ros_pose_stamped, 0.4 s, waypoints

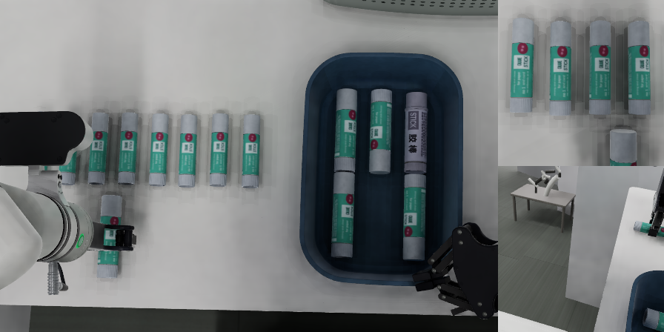R 175 -82 64, -15 81 -57, 95 28 14, 3. L 216 260 19, 4 0 -100, -1 -100 0, 31. Camera 140 -2 903, 18 12 -98, 2 -99 -12
right_pose: {position: {x: 0.1747, y: -0.0816, z: 0.0638}, orientation: {x: -0.503, y: -0.729, z: -0.326, w: 0.331}}
right_gripper: {position: 0.0025}
left_pose: {position: {x: 0.2157, y: 0.2602, z: 0.0187}, orientation: {x: 1.000, y: -0.007, z: 0.018, w: 0.000}}
left_gripper: {position: 0.0307}

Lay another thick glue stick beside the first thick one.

right_pose: {position: {x: 0.1748, y: -0.0816, z: 0.0638}, orientation: {x: -0.503, y: -0.729, z: -0.326, w: 0.331}}
right_gripper: {position: 0.0000}
left_pose: {position: {x: 0.2145, y: 0.2596, z: 0.0318}, orientation: {x: 1.000, y: -0.008, z: 0.018, w: 0.001}}
left_gripper: {position: 0.0293}
